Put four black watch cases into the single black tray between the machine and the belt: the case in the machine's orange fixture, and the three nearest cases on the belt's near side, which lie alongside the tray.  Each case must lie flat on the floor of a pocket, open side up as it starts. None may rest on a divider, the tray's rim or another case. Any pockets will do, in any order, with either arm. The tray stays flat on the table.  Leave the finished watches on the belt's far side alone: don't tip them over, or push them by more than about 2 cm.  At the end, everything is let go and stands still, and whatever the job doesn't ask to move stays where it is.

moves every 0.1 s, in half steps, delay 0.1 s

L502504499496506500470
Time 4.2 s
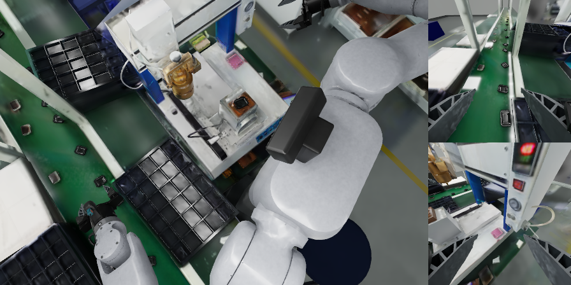C574 R555696414419559505506500600082e633618350 L405728271443559558572501569082e483651179

L502508499494512501471
L501516497485526500484
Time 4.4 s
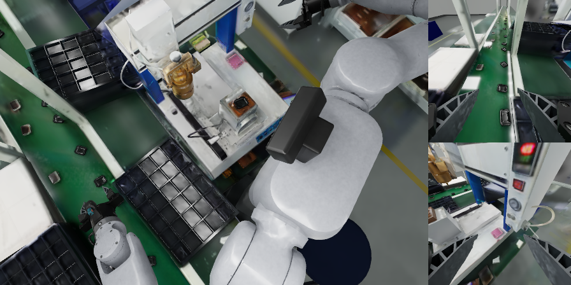C574 R555696414419559505506500600082e633618350 L406729271448561560577504563055e482651180

L505524496477538501500
L499526494470546502500
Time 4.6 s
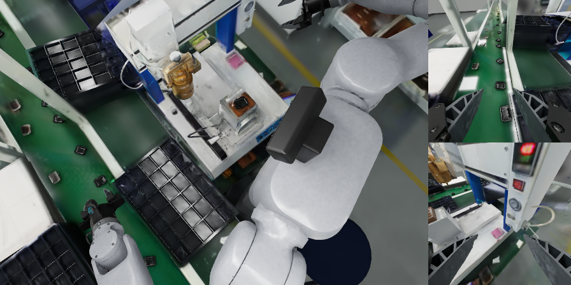C574 R555696414419559505506500600082e633618350 L407731271455565561584508554054e481651181

L502534495466554502500
L499532498466556502500
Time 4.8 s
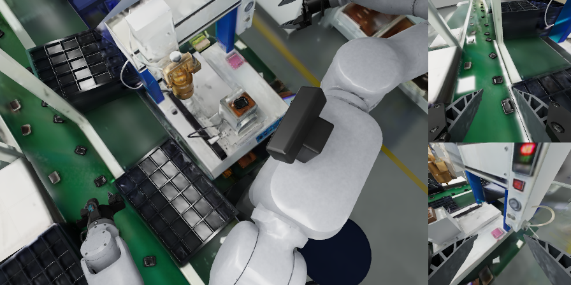C574 R555696414419559505506500600082e633618350 L408735270468573560593514533054e477651183

L500532500466556502500
L501530502466558502500
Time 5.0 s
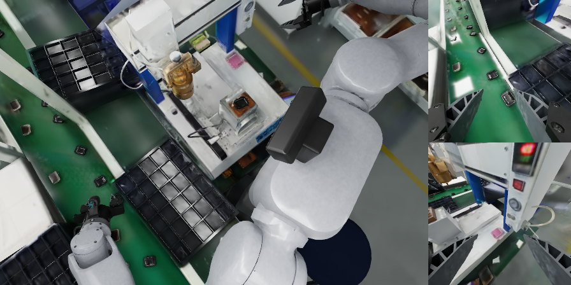C574 R555696414419559505506500600082e633618350 L409739269480581556598517510054e473651187

L502530504466558502500
L500532504468556501500
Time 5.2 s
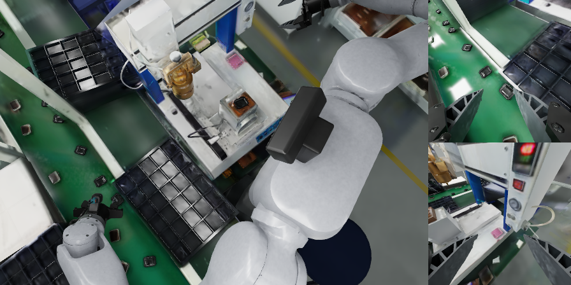C574 R555696414419559505506500600082e633618350 L410743269491588547598517486054e469653193

L501532506468558501500
L503532507466558502500
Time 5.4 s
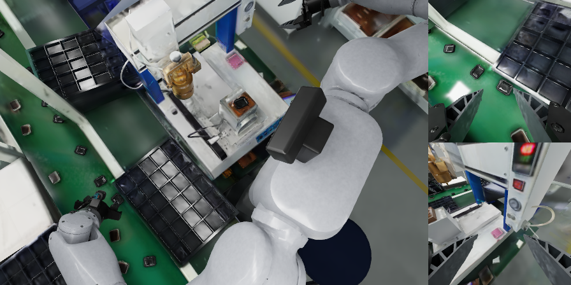C574 R555696414419559505506500600082e633618350 L411747268501593537592514463054e465654200

L504530509468556501500
L504526509472548501500
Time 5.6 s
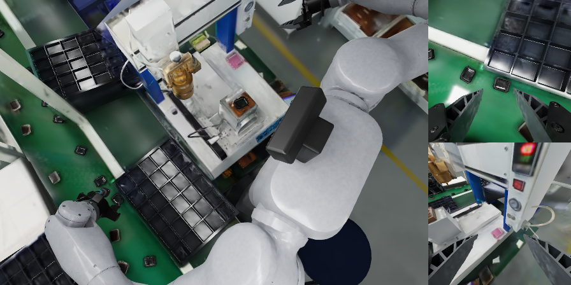C574 R555696414419559505506500600082e633618350 L412751268507597524582508443054e461655208

L503522507477538501500
L502514506485526500500
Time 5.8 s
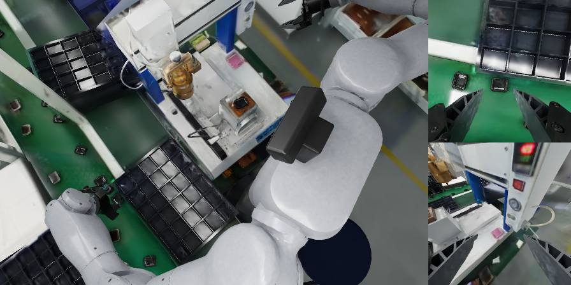C574 R555696414419559505506500600082e633618350 L412753269509599514573503432054e459655214

L502508504491516499500
L498504501496508500500
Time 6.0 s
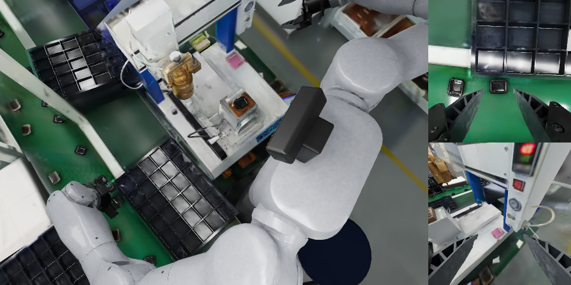C574 R555696414419559505506500600082e633618350 L412754269510599510569501427054e459655217

hold
hold
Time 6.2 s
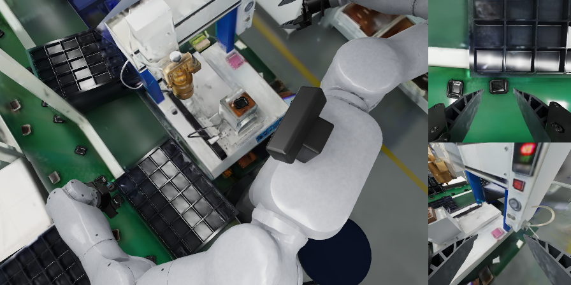C574 R555696414419559505506500600082e633618350 L412754269510599510568500426054e458655218

hold
hold
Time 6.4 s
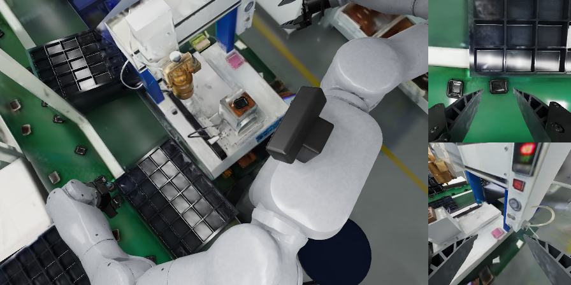C574 R555696414419559505506500600082e633618350 L412754269511599510568500426054e458655219

L500508500500498500500
L502516499
L502526499500496500500
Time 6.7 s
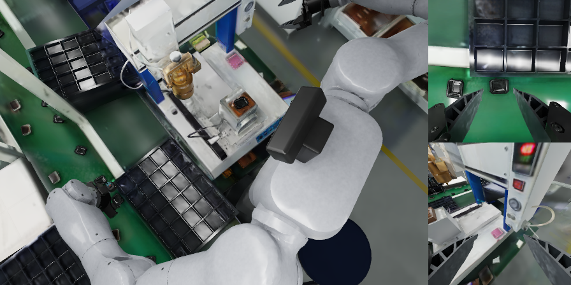C574 R555696414419559505506500600082e633618350 L412755269510599510568500427054e459656219

L504530498
L504526498
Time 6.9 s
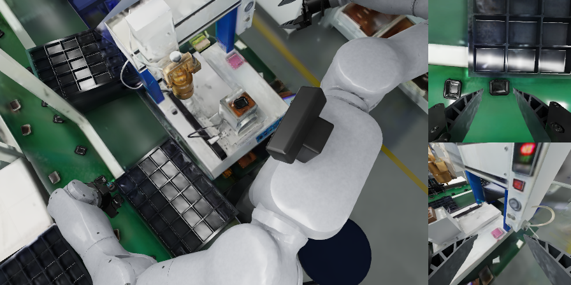C574 R555696414419559505506500600082e633618350 L412758269510599510569500428054e459657221

L504520498
L502512499
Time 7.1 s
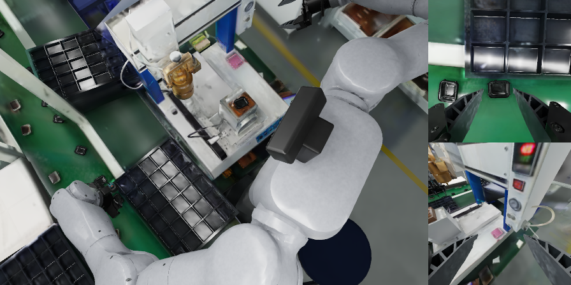C574 R555696414419559505506500600082e633618350 L412760269510599510569500428054e459658222

L502508499
L503506501500498500476
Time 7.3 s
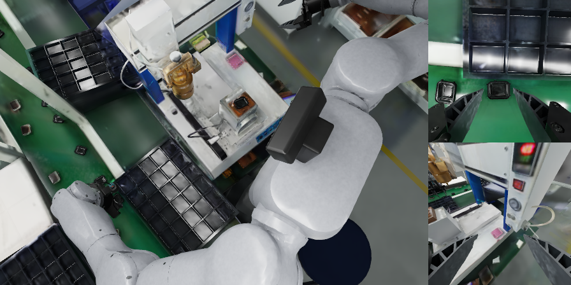C574 R555696414419559505506500600082e633618350 L412760269510599510569500428054e459658222

L503504501500498500476
L502504499500500500487
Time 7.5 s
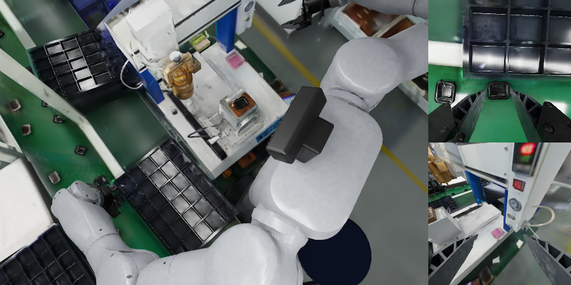C574 R555696414419559505506500600082e633618350 L412761269510599510570500428041e459658222

L502502499500500500489
L503502501500500500489
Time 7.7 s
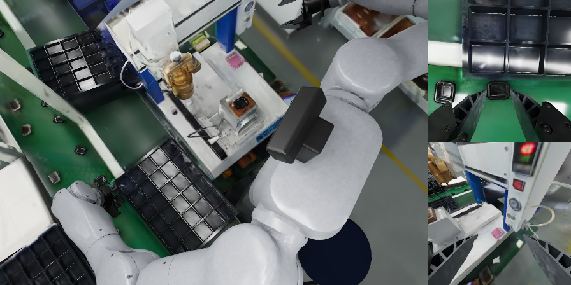C574 R555696414419559505506500600082e633618350 L412761269510599510570500428041e459658222

L502502499500500500489
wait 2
L500492500
L500484500
L499466498
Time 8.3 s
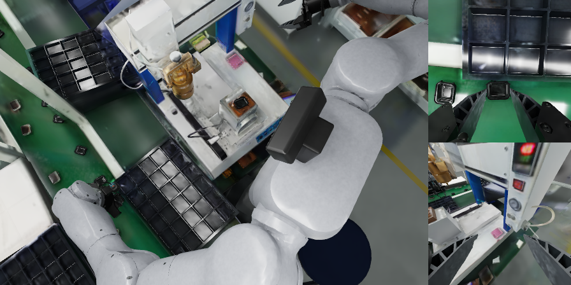C574 R555696414419559505506500600082e633618350 L413759269510599509569499428041e459657220

L496454500
L499448513501502502490
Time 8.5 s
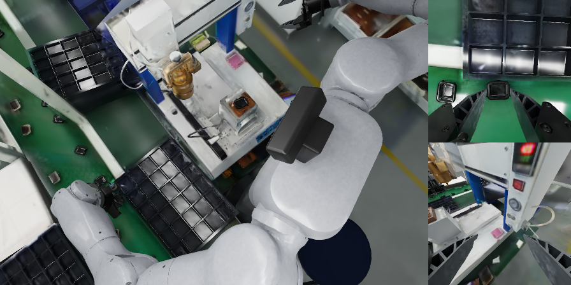C574 R555696414419559505506500600082e633618350 L413756269511599509569499428041e459656219

L508448525501504502490
L522472552502506499490
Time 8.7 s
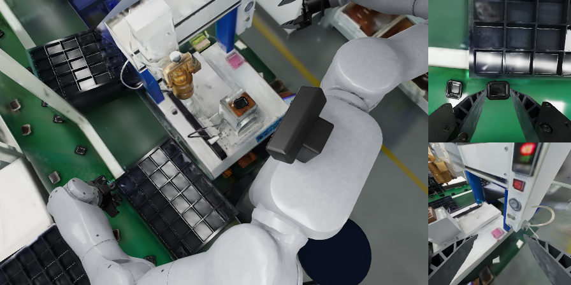C574 R555696414419559505506500600082e633618350 L414751271510599509568499427041e458655217

L532496569502506499490
L530508559
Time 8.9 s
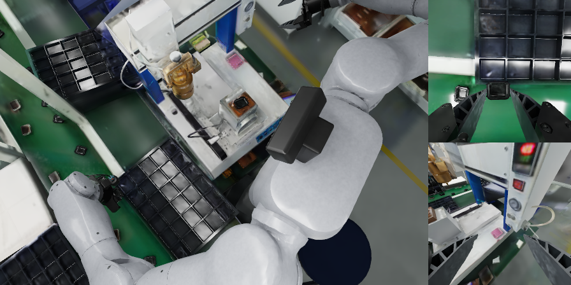C574 R555696414419559505506500600082e633618350 L418751279511599509567500426041e458655220

L520506537
L505502513
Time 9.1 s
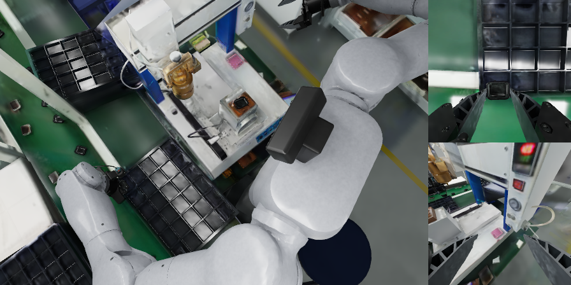C574 R555696414419559505506500600082e633618350 L420751281511599509567500425041e458656222

L501500506
hold
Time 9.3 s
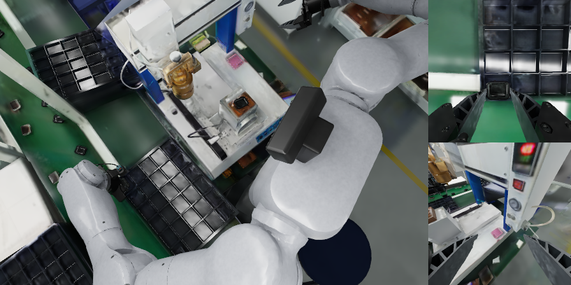C574 R555696414419559505506500600082e633618350 L420752282511599509567500425041e458656222

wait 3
L498508501
L498516501
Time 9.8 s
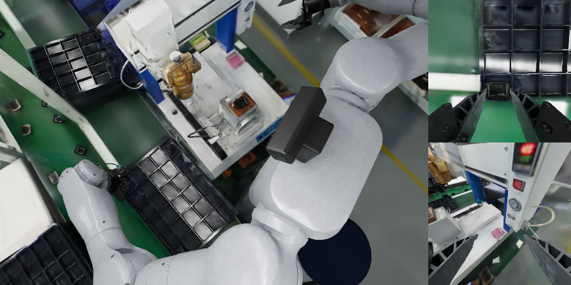C574 R555696414419559505506500600082e633618350 L419752282511599510567500425041e458657223

L500522500
L504526498
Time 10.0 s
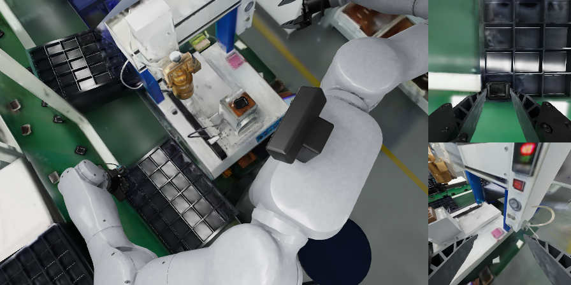C574 R555696414419559505506500600082e633618350 L419754282510599510567500425041e459657223

L504524498
L504518498
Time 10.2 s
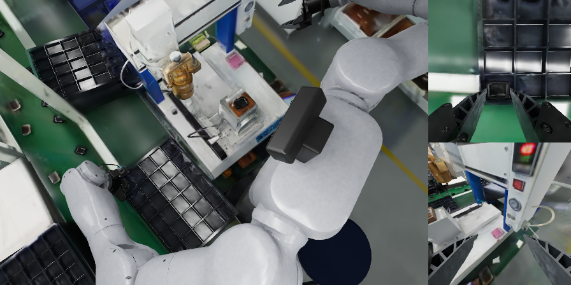C574 R555696414419559505506500600082e633618350 L419756282511599510567500425041e459658224

L502510499
L502506499
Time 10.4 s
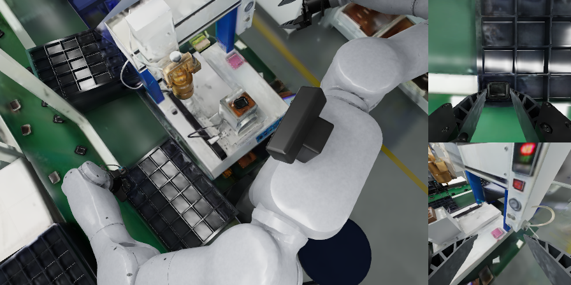C574 R555696414419559505506500600082e633618350 L419757282511599510567500425041e459658225

L502504499500500500514
L502504499
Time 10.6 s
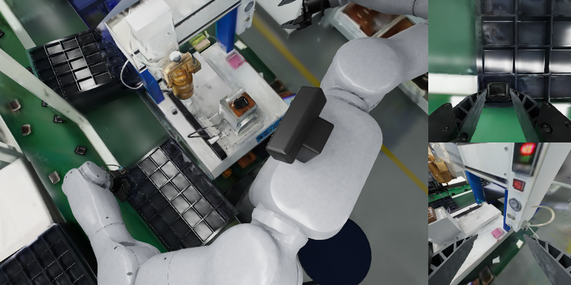C574 R555696414419559505506500600082e633618350 L419758282510599510567500426044e459658225

hold
L502502499500500500492
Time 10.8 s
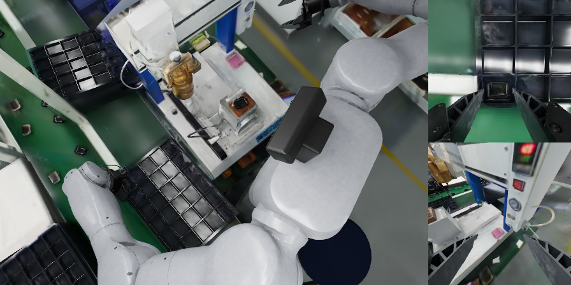C574 R555696414419559505506500600082e633618350 L419758282510599510567500426052e459659225

L502502499500500500492
L502502499500500500495
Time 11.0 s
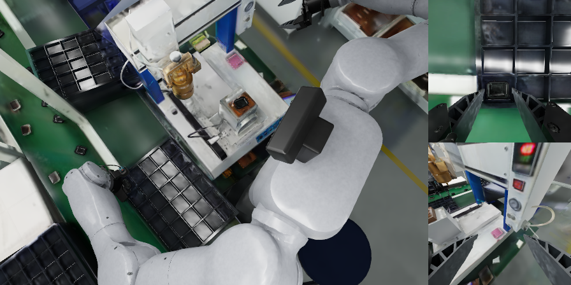C574 R555696414419559505506500600082e633618350 L420758282511599510567500425045e459659225

hold
hold
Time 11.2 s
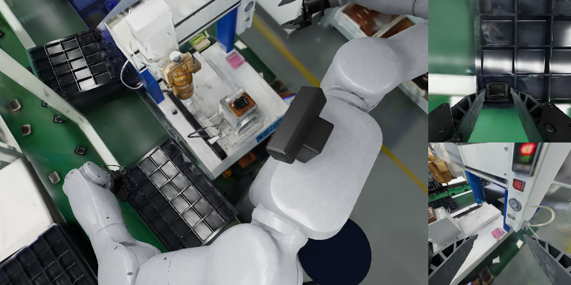C574 R555696414419559505506500600082e633618350 L420758282511599510567500425045e459659225

L500488500
L500474500
L496464500504480500500
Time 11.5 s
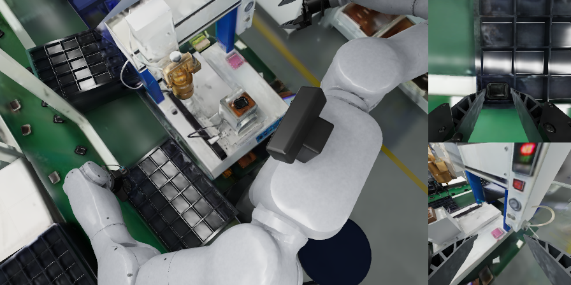C574 R555696414419559505506500600082e633618350 L420756282511599509566500425045e459658223

L488460503509460501500
L475470502513446499508
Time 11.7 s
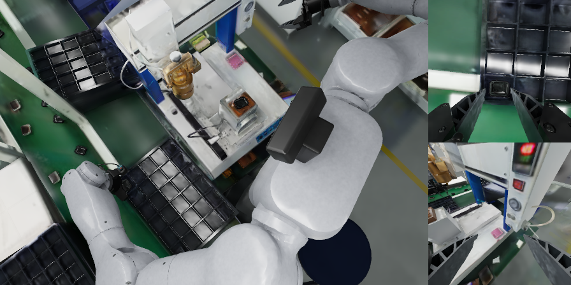C574 R555696414419559505506500600082e633618350 L419752282509599514577502436045e459657220

L465480504514436498508
L456492504514432498505
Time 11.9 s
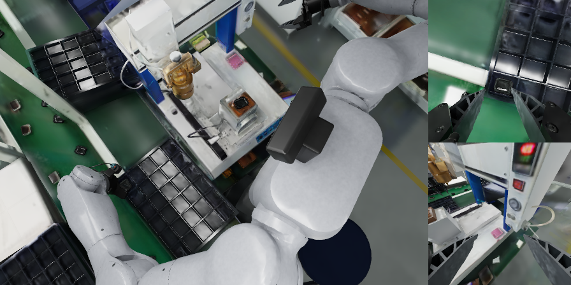C574 R555696414419559505506500600082e633618350 L414750283504597522592505462052e460658217

L454500504516432497500
L454506504516432496500
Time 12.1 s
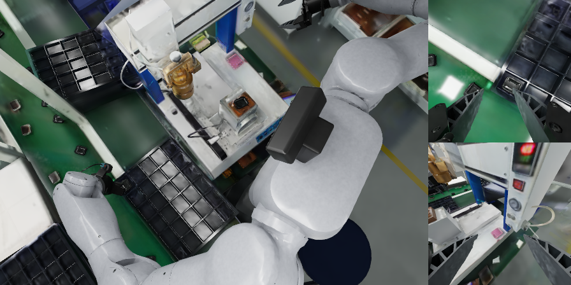C574 R555696414419559505506500600082e633618350 L410750284500596527598506480052e461659216

L456506508516432496500
L457510512516432497500
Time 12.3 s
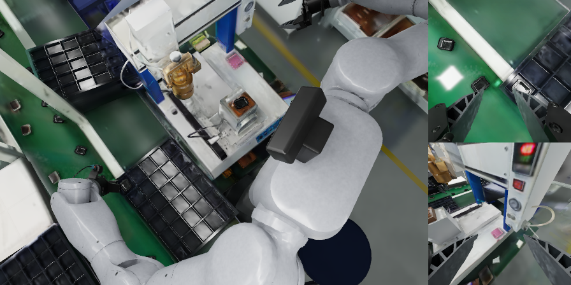C574 R555696414419559505506500600082e633618350 L405750284493595531600505506052e463662216

L461512510516434497500
L471514508514444496500
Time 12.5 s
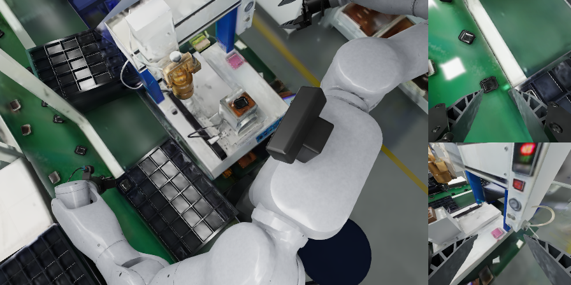C574 R555696414419559505506500600082e633618350 L400751285485593533595504530052e466665217

L475514508511454495500
L483510507507470497500
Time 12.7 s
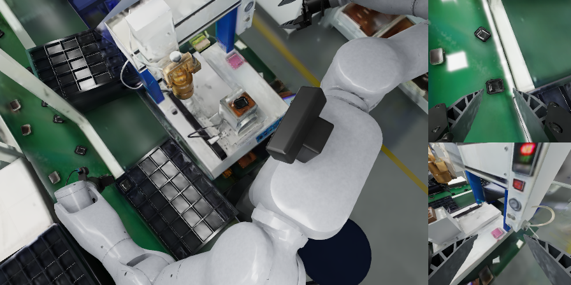C574 R555696414419559505506500600082e633618350 L397753286480592534588502548052e468668219

L492506506506482498500
L497502503504490498500
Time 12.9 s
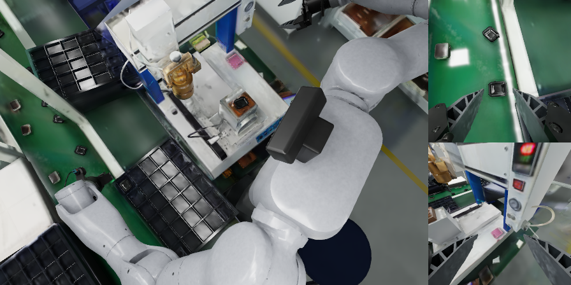C574 R555696414419559505506500600082e633618350 L396753286479592534586501552052e469669220

hold
hold
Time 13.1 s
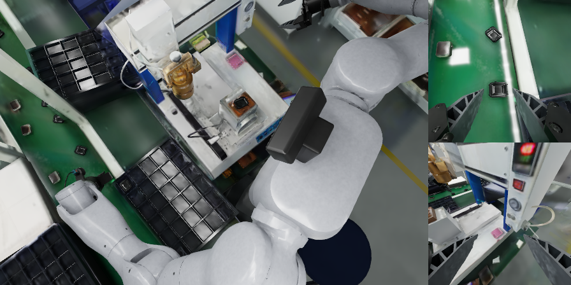C574 R555696414419559505506500600082e633618350 L396754286478591534585500553052e469670220

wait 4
L498508501500498500500
L498518501500496500500
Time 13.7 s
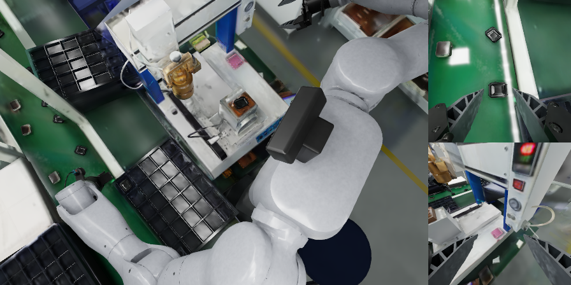C574 R555696414419559505506500600082e633618350 L396754286478591534584500554052e469670221

L498526501500494500500
L498528501
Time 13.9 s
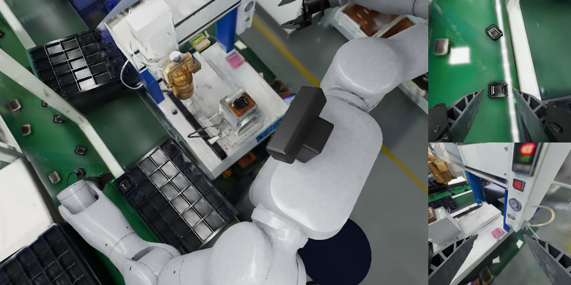C574 R555696414419559505506500600082e633618350 L396757286477591534583500555052e470671222

L500522500
L497516499
